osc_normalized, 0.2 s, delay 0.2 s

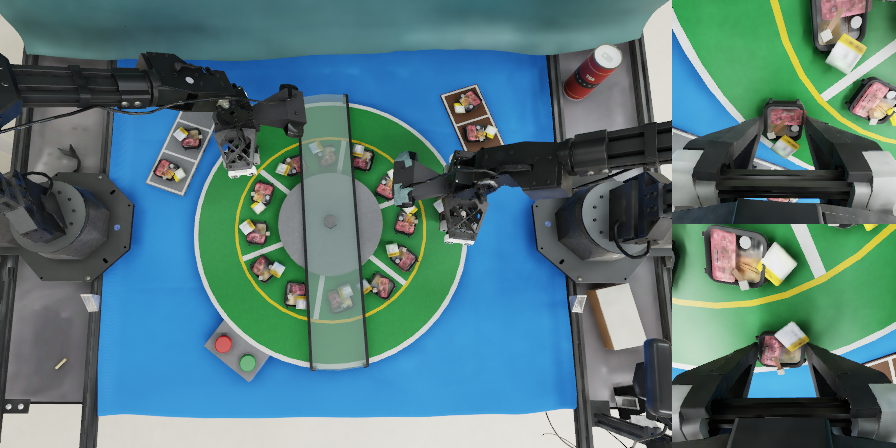R 27 -215 46, -1 -3 -100, 99 -12 0, 41. L 142 163 48, -1 1 -100, -99 -16 1, 37. Camera -174 -7 795, 23 0 -97, 0 -100 0

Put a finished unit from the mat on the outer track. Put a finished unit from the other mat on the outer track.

[0.032, 0.016, 0.070, -0.002, 0.003, 0.060, -0.60, -0.027, 0.016, 0.074, -0.001, -0.001, 0.036, -0.49]
